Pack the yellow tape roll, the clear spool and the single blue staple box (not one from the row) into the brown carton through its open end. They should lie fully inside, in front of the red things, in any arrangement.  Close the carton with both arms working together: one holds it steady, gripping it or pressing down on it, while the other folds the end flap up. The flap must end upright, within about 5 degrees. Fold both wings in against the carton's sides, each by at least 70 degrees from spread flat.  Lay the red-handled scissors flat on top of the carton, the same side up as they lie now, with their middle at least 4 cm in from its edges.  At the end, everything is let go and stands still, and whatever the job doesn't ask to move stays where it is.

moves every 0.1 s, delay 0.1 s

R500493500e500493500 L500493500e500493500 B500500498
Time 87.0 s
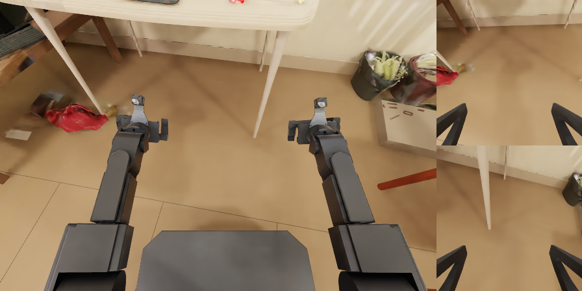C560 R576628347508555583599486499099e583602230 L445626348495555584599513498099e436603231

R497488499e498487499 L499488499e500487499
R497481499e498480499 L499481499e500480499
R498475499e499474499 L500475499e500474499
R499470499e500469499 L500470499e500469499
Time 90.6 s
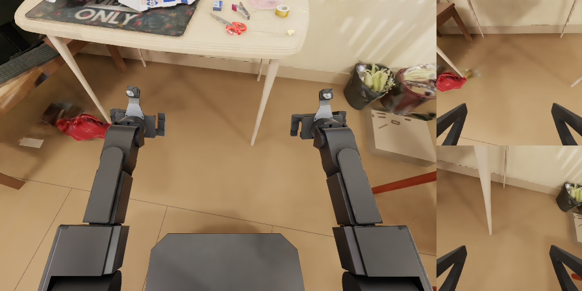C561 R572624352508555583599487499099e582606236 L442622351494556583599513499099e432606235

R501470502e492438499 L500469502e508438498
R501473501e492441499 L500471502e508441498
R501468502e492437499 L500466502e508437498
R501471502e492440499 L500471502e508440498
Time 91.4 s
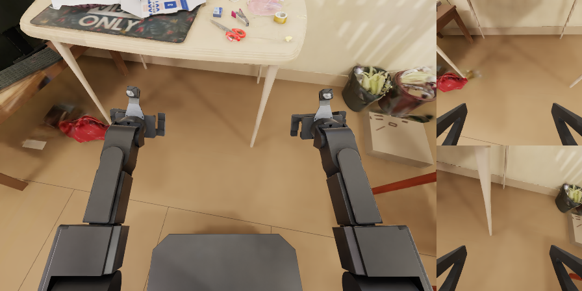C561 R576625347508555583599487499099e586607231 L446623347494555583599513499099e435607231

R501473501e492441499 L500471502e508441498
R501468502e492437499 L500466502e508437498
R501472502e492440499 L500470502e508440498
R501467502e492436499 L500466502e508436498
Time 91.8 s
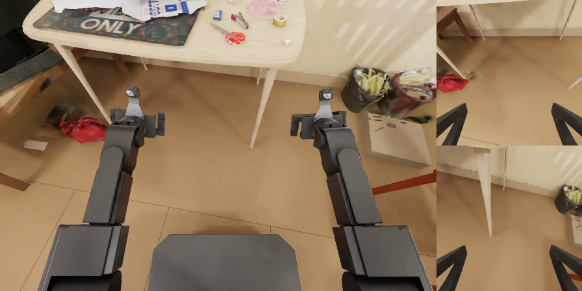C560 R574621349508555583599487499099e583603233 L443619349494555583599513499099e433603233

R501470502e492439499 L500470502e508439498
R501473502e492442499 L500473503e508442498
R501470502e492438499 L500469502e508438498
R501473501e492441499 L500471502e508441498
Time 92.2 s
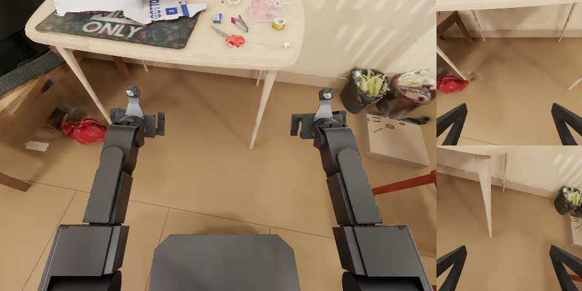C561 R575624347508555583599487499099e584606230 L445622347495555583599513498099e434606231

R501469501e492437499 L500467502e508437498
R501472501e492440499 L500471502e508440498
R501468502e492436499 L500466502e508436498
R501471502e492439499 L500470502e508439498
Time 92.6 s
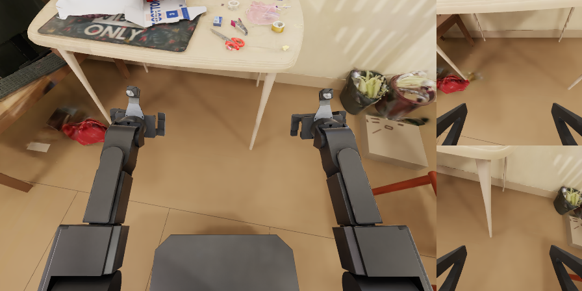C560 R573623348508555583599487499099e582605232 L443621348494555583599513498099e432605232

R501474502e492442499 L500473503e508442498
R501470502e492438499 L500469503e508438498
R501473501e492441499 L500471502e508441498
R501468502e492437499 L500466502e508437498
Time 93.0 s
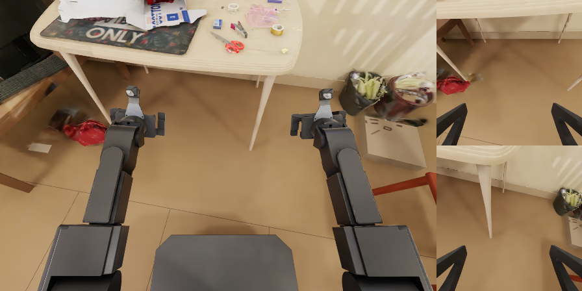C560 R569621349508555583599487499099e578603233 L438619349494555583599513499099e428603233

R501472502e492440499 L500470502e508440498
R501467502e492436499 L500466502e508436498
R501470502e492439499 L500470502e508439498
R501473502e492442499 L500473503e508442498
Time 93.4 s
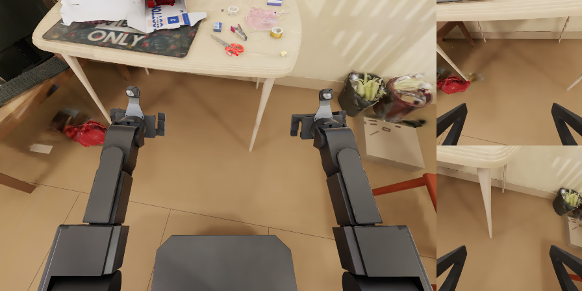C560 R576623347508555583599487499099e585605231 L446622347494556583599513498099e435605231

R501471502e492440499 L500471502e508440498
R501475501e492443499 L500473502e508443498
R501478501e492446499 L500475502e508446498
R501481501e492449499 L500479502e508449498
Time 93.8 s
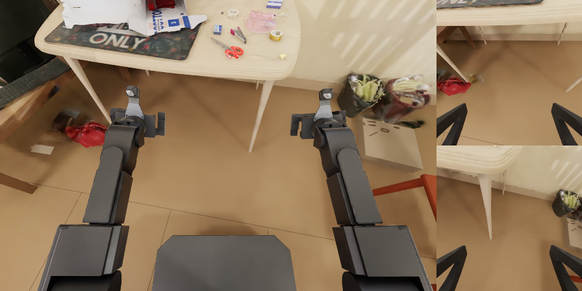C560 R573624348509554584599487499099e581606232 L442622349495554584599513498099e431606232

R501483500e492452499 L500482501e508452498
R501483500e492455499 L500483500e508455498
R501483500e493457499 L501483500e508458498
R502483500e494460499 L502483500e508461498
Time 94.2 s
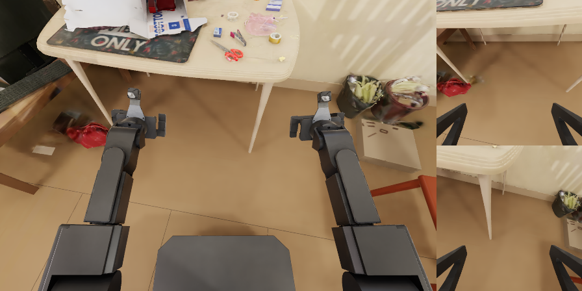C561 R576627348508555583599486499099e584606231 L445624349495554584599513498099e434606232

R501483500e494463499 L502484500e507464498
R500483500e494466499 L501483500e506466498
R498483500e494469499 L499483500e504469498
R498483500e495472499 L499483499e504471498
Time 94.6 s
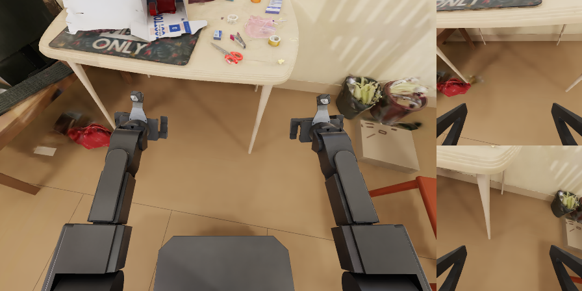C561 R572632348508555583599486500099e580608231 L441629347494555584599513498099e431609230

R498484499e497474499 L500484499e503474499
R500483499e498477499 L500483500e502477499
R499483500e499480500 L500483500e501480500
R500484500e499483500 L500484500e500483500
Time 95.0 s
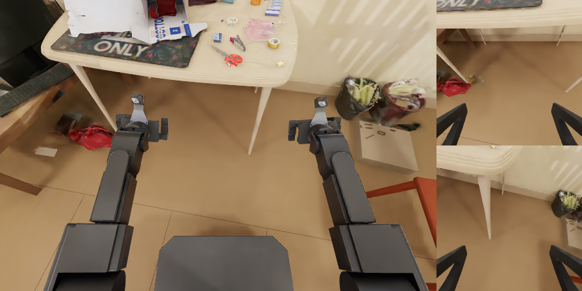C560 R574630348509555583599486499099e581605231 L443628349495555584599513497099e433605232

R499487500e499486500 L500487500e500486499
R499490500e499489500 L500490500e500489500
R499493500 L500493500
R499496501 L500495501
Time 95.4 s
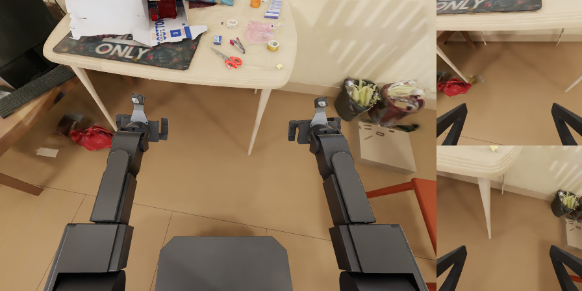C560 R574630350509555583599486498099e580604233 L443627351496555583599513497099e433605234

R499497501 L500498501
R499498501
R499498501
R499498501 L500498500
R499498501
hold
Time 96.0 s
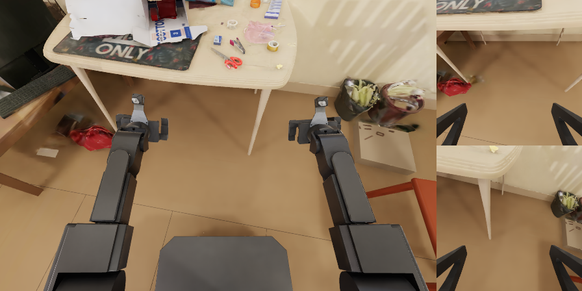C560 R574630350509555583599486498099e580604233 L443628351495555583599513497099e433605234

hold
R504497495 L500495496
R509496490 L501491491500502499500
R520492476500500501500 L502480479501504498500
R532490465499500502500 L499473468502505498500
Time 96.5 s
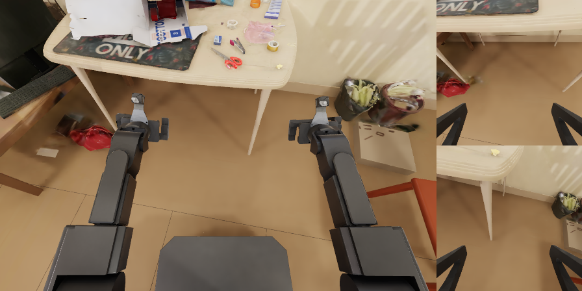C560 R574628348507554584599488499099e581604230 L445626349498555583599511495099e432605232

R549484453 L496461457503506498500
R555479449500501500500 L498453452503507497500
R553477446500501501495 L499446450505508497500
R553477447500501500495 L499445451505508497500
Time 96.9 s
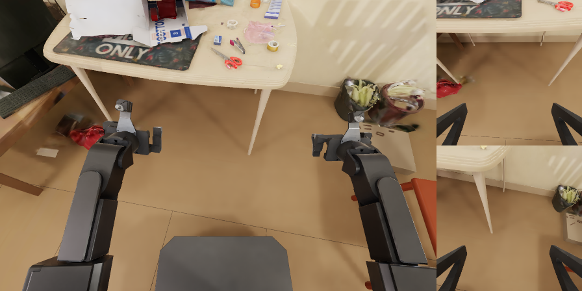C560 R589624330504556583600494499098e591600213 L446614333510554583599504485099e427603218

R551476447500500500495 L498452456504507498500
R552477447 L499458463504506499500
R552477447500501499500 L500471475503504500500
R551478447499501500500 L499480483502503500500
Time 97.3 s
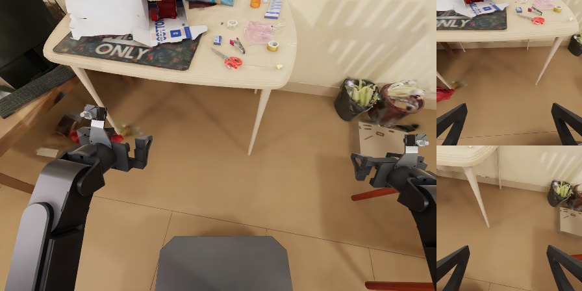C560 R606617310502556583600497499092e601588192 L447598317520551584597500476099e420598205

R549480449499500499495 L499490491
R547481452499500499495 L496495496
R539490464498501500500 L497498498
R534500473 L498498498
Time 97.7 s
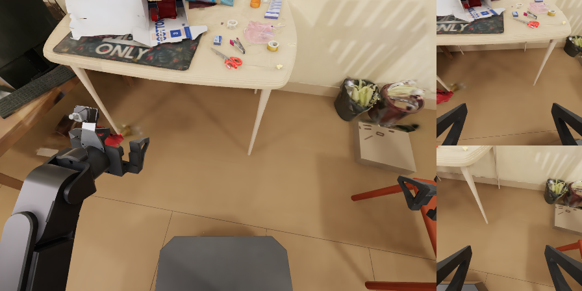C560 R622610291500556583600500500087e608574176 L447595314523549584597499474099e419597202

R521515490 L498498498
R514527500 L498498498
R507528505 L498498498
R502520509 L499498499
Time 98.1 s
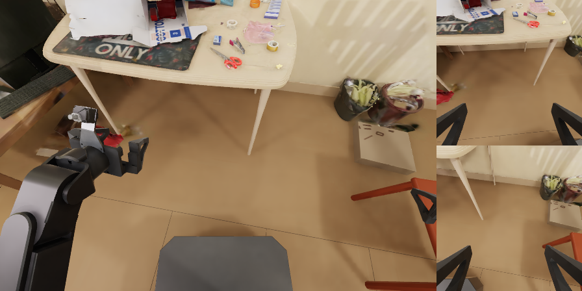C560 R629615286502557582600499499087e609570174 L447595314522549584597500475099e419597202

R502509505
R502504503
R501501502
R501500502
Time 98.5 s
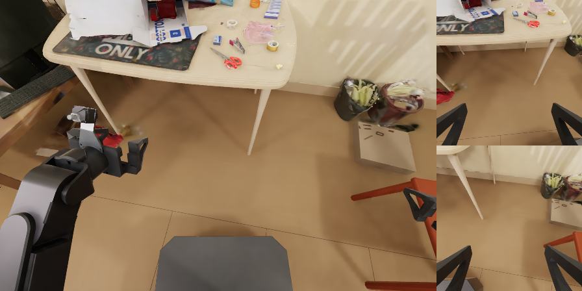C560 R630619288502557582600500498087e609572176 L446595314522550584597500474099e418596202

R501500502
R501500502
R501499502
R500499502
R501498501
R501498501
hold
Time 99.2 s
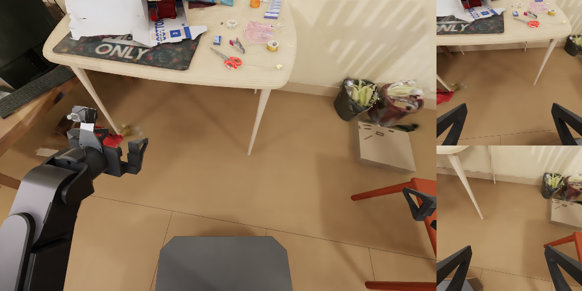C560 R630620288501557582600500499087e609573177 L446595314522550584597500474099e418596202

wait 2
B505501501
B510502501
B514503501
B518505502
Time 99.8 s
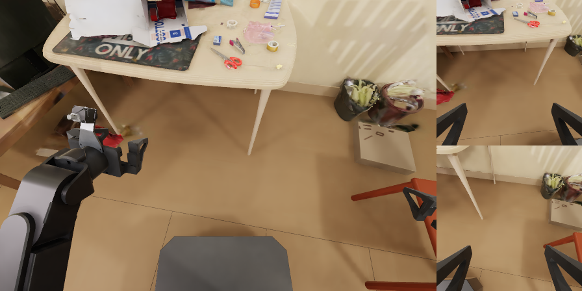C560 R630619289501557582600499499087e609572177 L446595314522550584597500474099e418596202

B520506502
B520506502
B520506502
B520506502
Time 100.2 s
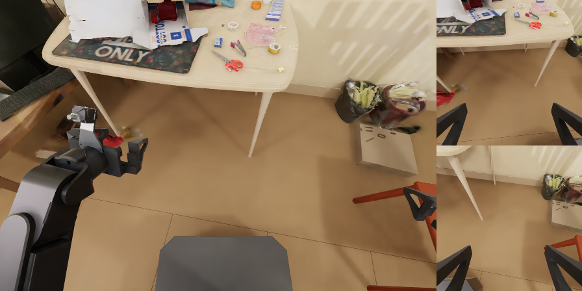C561 R633621287501557582600499499087e614574176 L450597312522550584597500475099e422598199

B520506502
B520506503
B520507503
B520507502
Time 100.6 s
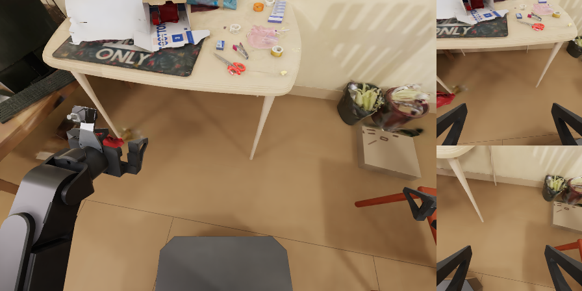C560 R631618292501557582600499499087e611571180 L447594316522550584597500475099e420595204

B520507502
B520506502
B520506502
B520506503
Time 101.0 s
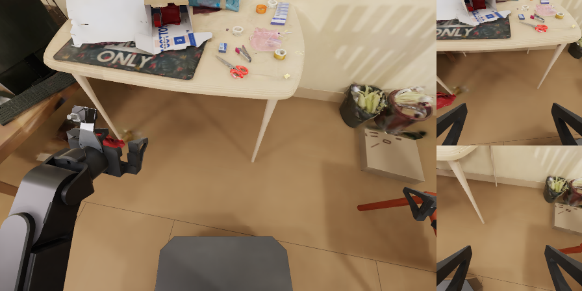C560 R631621289500557582600499500087e613574177 L448596312521550584597500476099e421598199

B520506503
B520506502
B520506502
B520506502
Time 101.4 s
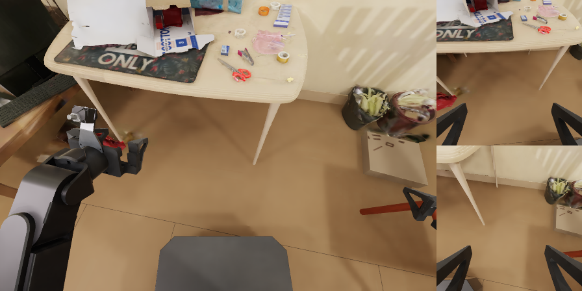C560 R631621289501557582600499499087e611574177 L447596314522550584597500475099e419598202

B519506502
B519506503
B519506503
B520506502
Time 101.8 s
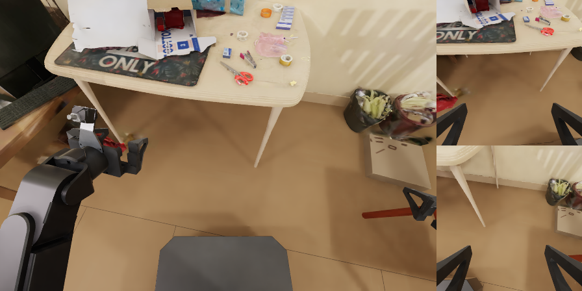C560 R631622292500557582600499500087e612575180 L447597314521550584597500476099e421599202

B520507502
B520507502
B520507502
B520506503
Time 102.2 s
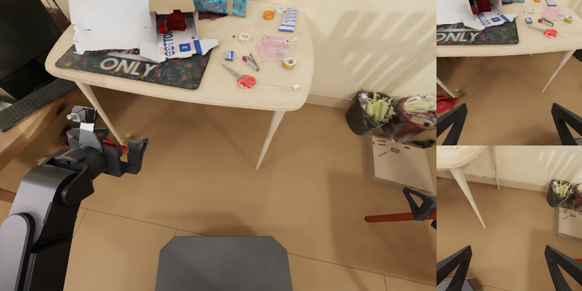C560 R630622290500557582600499500087e611575178 L446597314521550584597500476099e419599201

B520506503
B520506503
B520506502
B520506502
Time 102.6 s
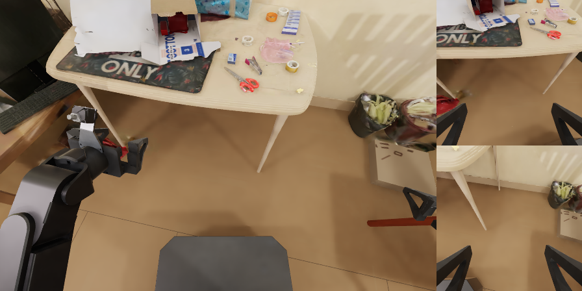C560 R631620286501557582600499499087e611573174 L448596311522550584597500475099e420597198

B520506502
B520506502
B520506503
B520506503
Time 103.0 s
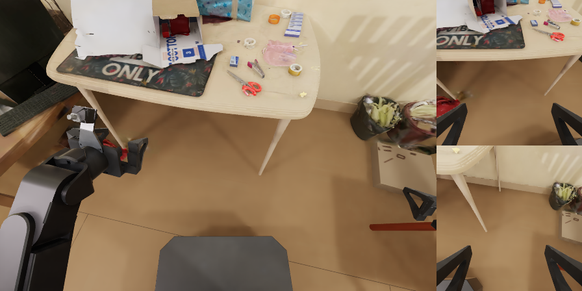C561 R628622287501557582600499500087e608575176 L444597312522550584597500475099e417599199

B520506502
B520507502
B520507502
B520507502
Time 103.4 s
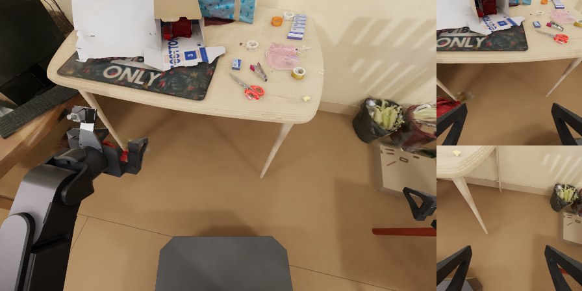C561 R630621285501557582600499499087e610574173 L446596309522550584597500475099e419598197

B520506503
B520506503
B520506502
B520506502
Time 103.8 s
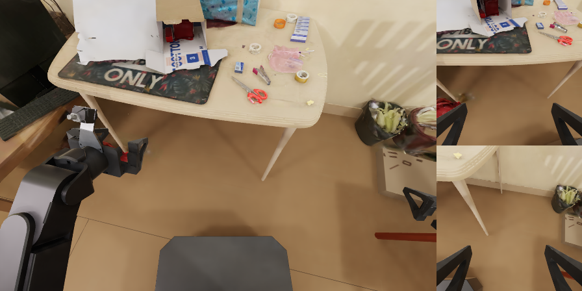C560 R630619291499557582600499501087e613572178 L446595312520550584597500477099e421596199

B520506502
B519506502
B519506503
B519506503
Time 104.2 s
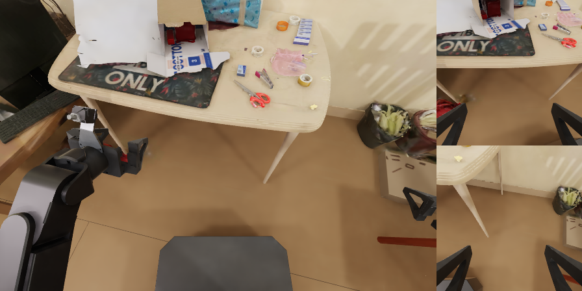C561 R630618284501557582600499499087e610571173 L447593310522550584597500474099e419595198

B520506502
B520506502
B520506502
B520507503
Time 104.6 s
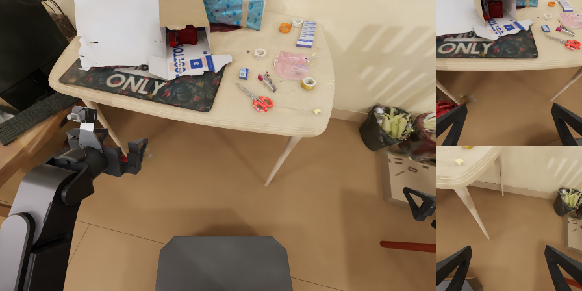C560 R628622287501557582600499499087e608575175 L444598313522550584597500474099e416599200

B520507503
B520507503
B520506502
B520506502
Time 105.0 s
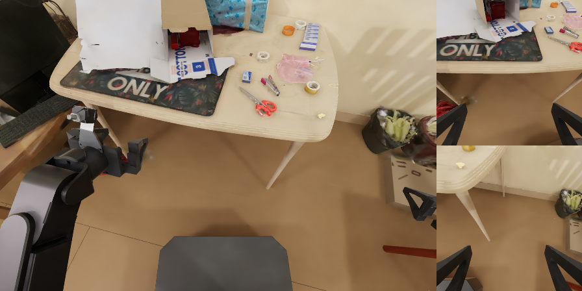C560 R633622287501557582600499499087e613575175 L450597313522550584597500474099e422599201

B520506502
B520506502
B520506503
B520506503
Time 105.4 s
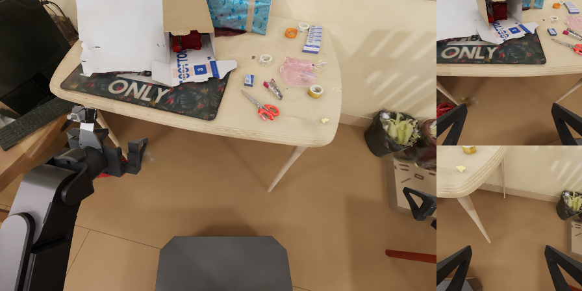C560 R632622291500557582600499500087e613575180 L448598315521550584597500476099e421599202

B520506502
B520506502
B520506502
B520506503
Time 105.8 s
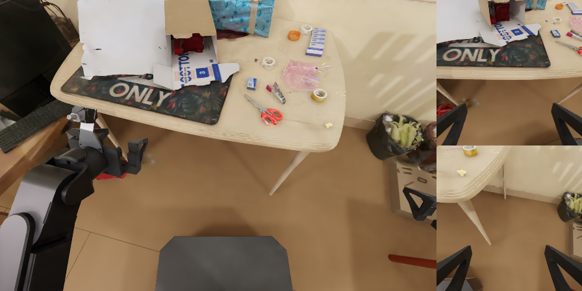C560 R629620289501557582600499499087e610573177 L446595313522550584597500475099e418597201

B520506503
B520507502
B520507502
B520507502
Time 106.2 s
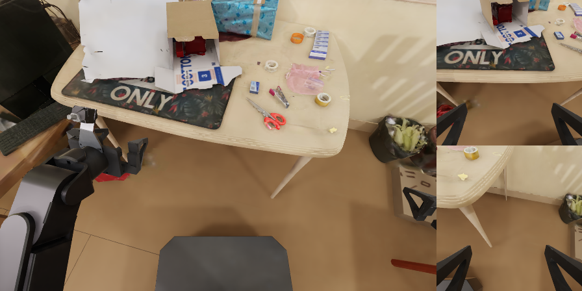C560 R630621287501557582600499499087e610574176 L446596313522550584597500475099e418598200

B520506502
B520506503
B520506503
B520506503
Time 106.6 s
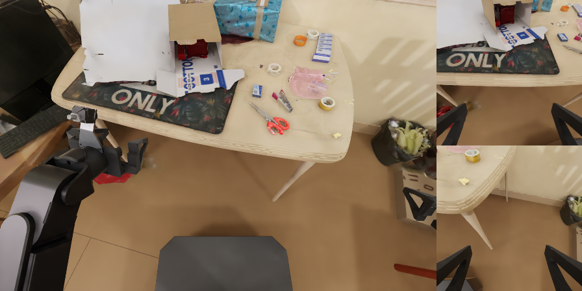C560 R628621291500557582600499500087e609574179 L444596314521550584597500476099e418598202

B520506502
B520506502
B519506502
B519506502
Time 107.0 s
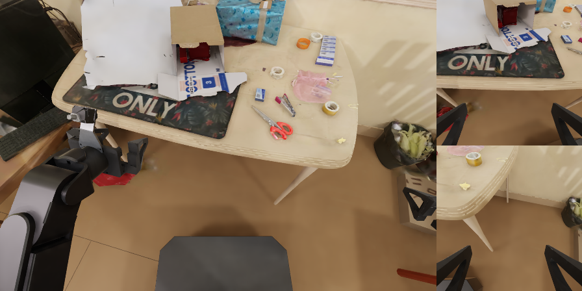C560 R630620288500557582600499500087e612573176 L447596312521550584597500476099e420597199

B519506502
B520506503
B520506503
B520506502
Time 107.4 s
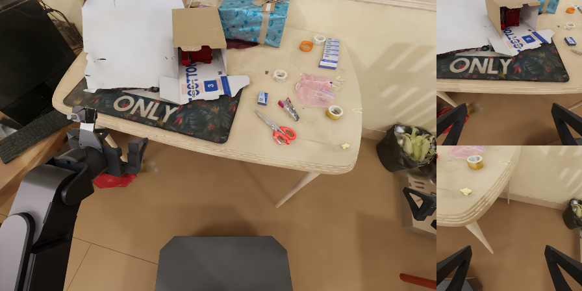C560 R629621285501557582600499499087e608574173 L445596311522550584597500475099e417598198

B520506502
B520506502
B520506502
B520507502
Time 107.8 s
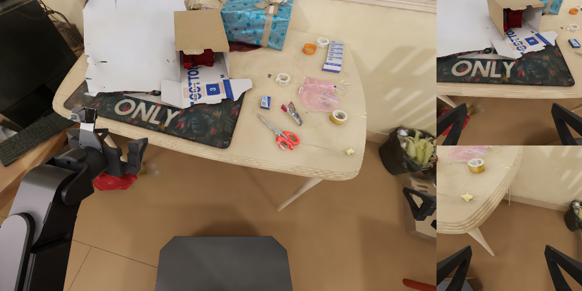C560 R630622285501557582600499499087e610575174 L447597311522550584597500474099e418599199

B520507503
B520507503
B520506502
B520506502
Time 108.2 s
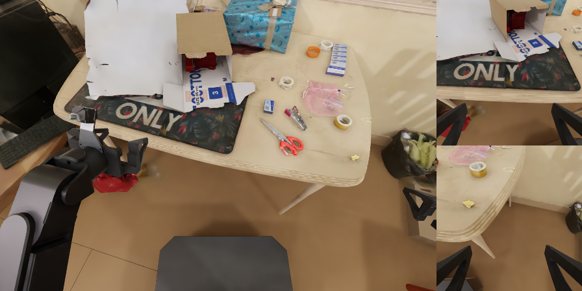C561 R633618287501557582600499499087e613571175 L449593312522550584597500475099e422595200

B520506502
B520506503
B520506503
B520506502
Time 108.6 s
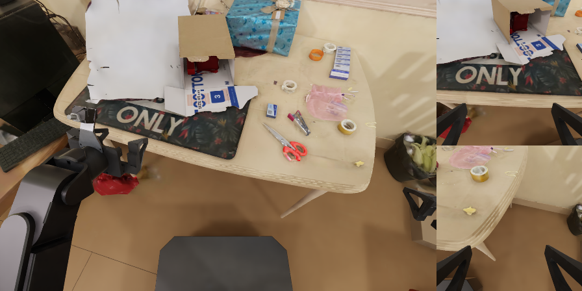C560 R630620288501557582600499500087e610573177 L446596313522550584597500475099e419597200

B520506502
B520506502
B520506502
B520506503
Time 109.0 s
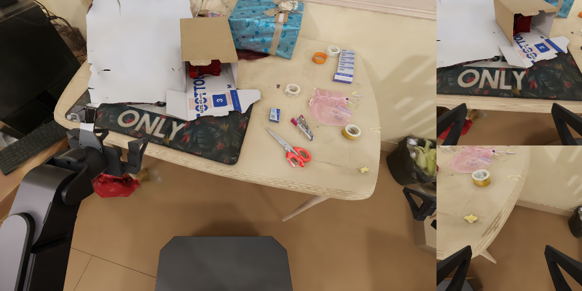C561 R631621288501557582600499499087e611574177 L447596313522550584597500475099e420598200

B520506503
B520506503
B520506502
B520506502
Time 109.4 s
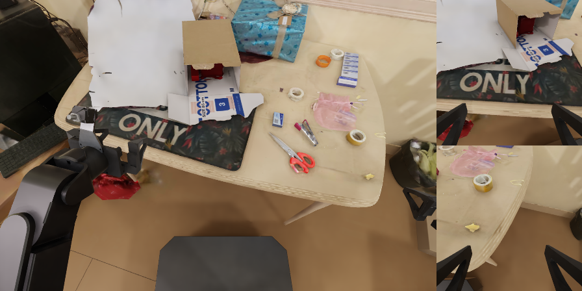C561 R633621286501557582600499499087e614574174 L450597310522550584597500475099e422598198

B520506502
B520507503
B520507502
B520507502
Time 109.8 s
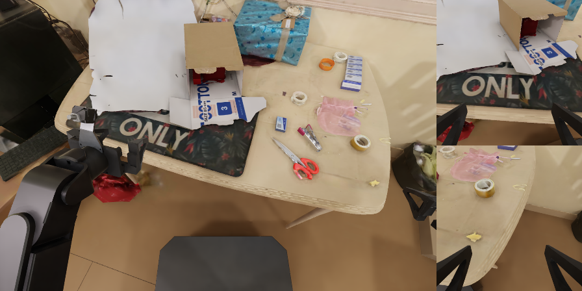C561 R630620287501557582600499499087e610573175 L447595312522550584597500475099e419597200

B520506503
B520506503
B520506503
B520506502
